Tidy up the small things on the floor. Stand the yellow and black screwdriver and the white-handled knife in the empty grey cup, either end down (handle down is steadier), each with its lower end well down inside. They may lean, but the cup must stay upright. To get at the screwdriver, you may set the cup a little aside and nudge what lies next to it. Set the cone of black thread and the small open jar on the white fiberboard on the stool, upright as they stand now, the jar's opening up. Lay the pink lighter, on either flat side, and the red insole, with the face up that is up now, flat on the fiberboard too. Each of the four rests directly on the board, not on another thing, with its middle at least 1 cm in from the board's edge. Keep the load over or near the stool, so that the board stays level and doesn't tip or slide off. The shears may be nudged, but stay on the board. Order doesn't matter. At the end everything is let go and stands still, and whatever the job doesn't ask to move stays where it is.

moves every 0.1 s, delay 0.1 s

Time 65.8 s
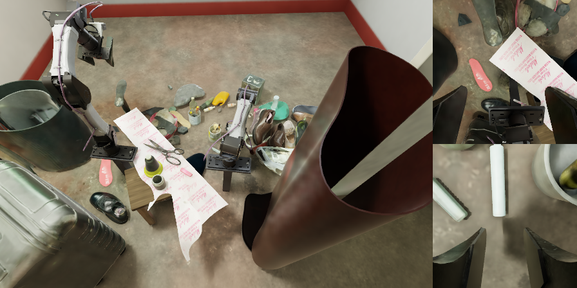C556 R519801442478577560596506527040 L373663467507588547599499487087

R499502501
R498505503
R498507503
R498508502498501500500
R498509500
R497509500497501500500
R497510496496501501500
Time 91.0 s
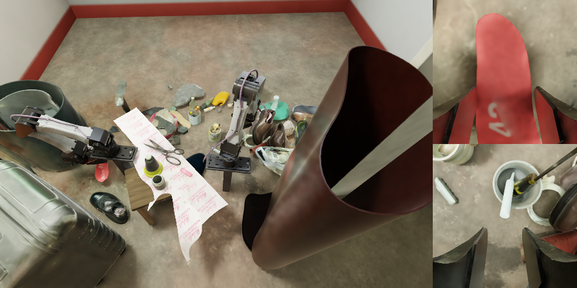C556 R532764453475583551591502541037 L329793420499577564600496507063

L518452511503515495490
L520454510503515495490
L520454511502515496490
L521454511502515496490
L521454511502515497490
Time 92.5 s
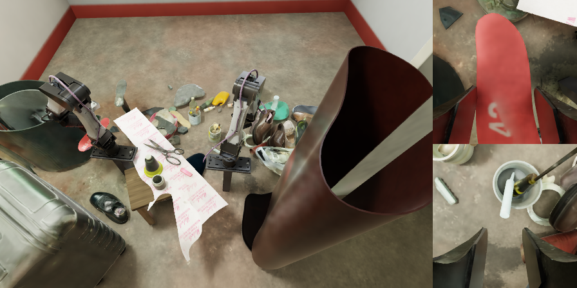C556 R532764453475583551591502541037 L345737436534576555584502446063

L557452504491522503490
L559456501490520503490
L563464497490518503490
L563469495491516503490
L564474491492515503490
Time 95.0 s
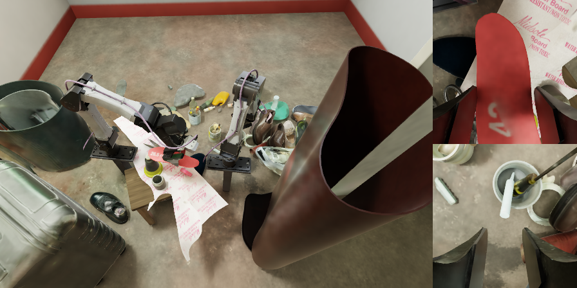C556 R532764453475583551591502541037 L463715369548585476466492406063

L568503438499497479490
L561514445498497479490
L556524451498496480490
L544525469497496483490
L536523481497495485490
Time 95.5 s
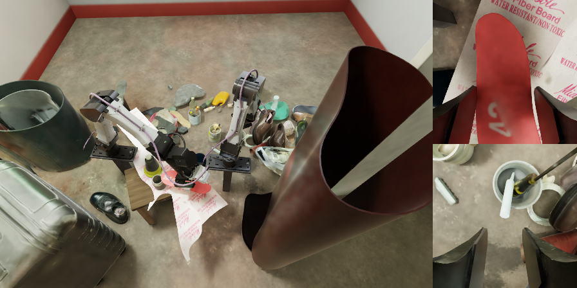C556 R532764453475583551591502541037 L475731348550583475460497408063

L528513492498495487490
L520512497499495489490
L517504498499495490490
L518497497499495490490
L518494497499495491490
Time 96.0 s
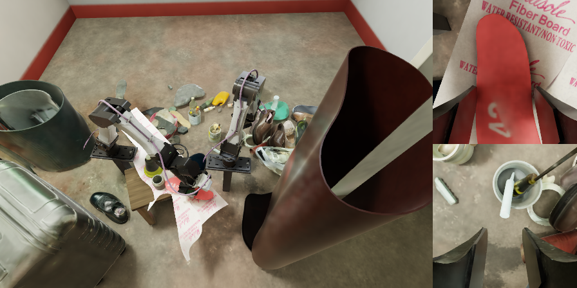C556 R532764453475583551591502541037 L477740346552581475460497408063

L518494497499496491490
L517493498499496491490
L517493498499496491490
L515493498499496492490
L512494497499497493490
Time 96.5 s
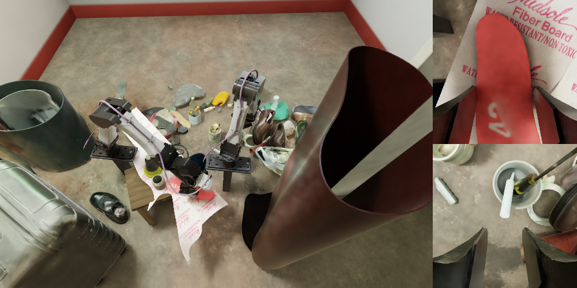C556 R532764453475583551591502541037 L479740346555580476462499408063

L509495497499498495490
L505497498
L502498500
hold
hold
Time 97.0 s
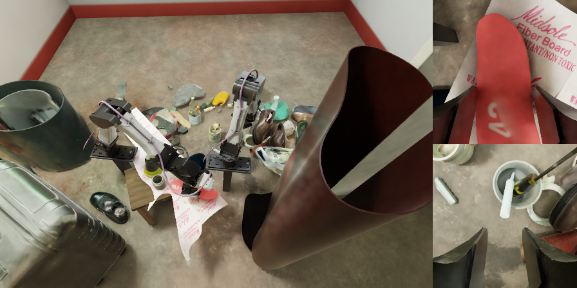C556 R532764453475583551591502541037 L482739345560576477464500407063

hold
L499504500500501502490
L498507501
L497509501501501503490
L497508501
L498506501500501502520
L499503500500501501520
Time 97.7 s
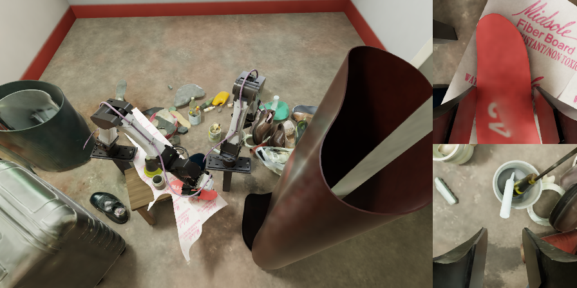C556 R532764453475583551591502541037 L481741345559578477464500407063

L499502500500501501518
L499502500
L499502500
L499502500
hold
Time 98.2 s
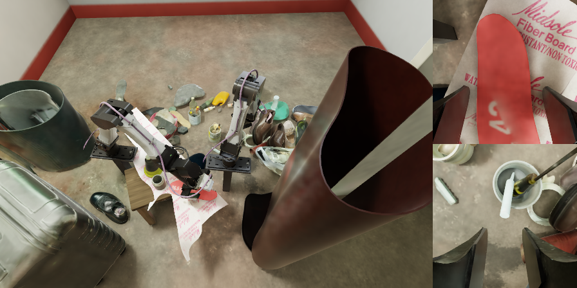C556 R532764453475583551591502541037 L481741345559578478464500407081

L493480503501500503500
L487459506502500505500
L488441506502500505500
L495424503
L505427498499500497500
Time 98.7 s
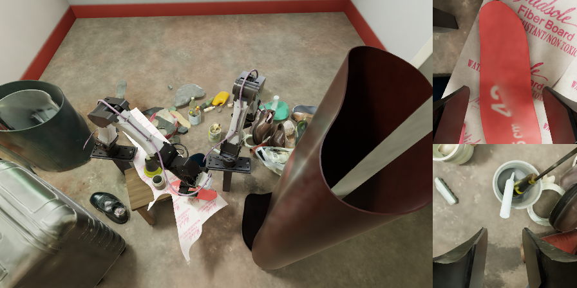C556 R532764453475583551591502541037 L479735346555581479464500407081

L507440497498500496500
L501464500
L496478502
L495482503
L497481502
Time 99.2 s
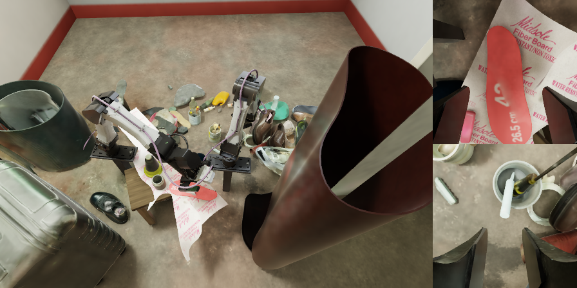C556 R532764453475583551591502541037 L482722345558579478464500407081

L499480501
L499480501
L500480500
L502483499
L502490499
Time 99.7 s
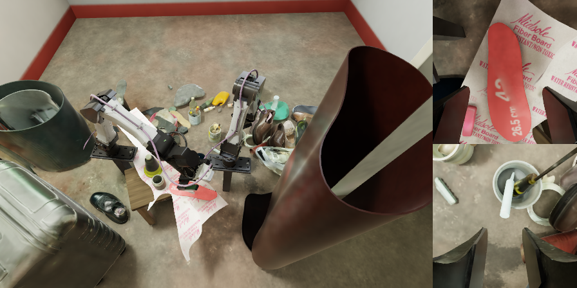C556 R532764453475583551591502541037 L481718345558579478464500407081

hold
L499504501
L499503500
L499503500
L499503500
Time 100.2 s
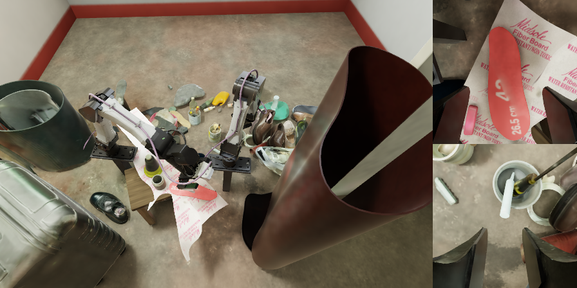C556 R532764453475583551591502541037 L481716345559578478464500407081

L500503500
L500503500
L500503500
L500503500
L500503500
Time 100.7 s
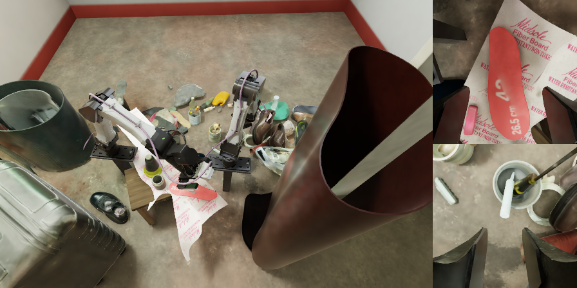C556 R532764453475583551591502541037 L481716345559578478464500407081

L500503500
L500503500
L500502500
L500502500
L500502500
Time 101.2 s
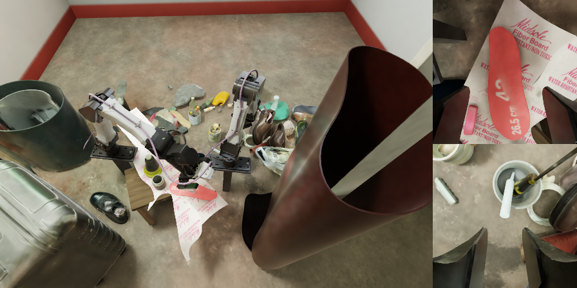C556 R532764453475583551591502541037 L481716345559578478464500407081

L499502500
L500502500
L500502500
L500502500
L499502500
L499502500
L500502500
L500502500
L499502500
L499502500
L500502500
done
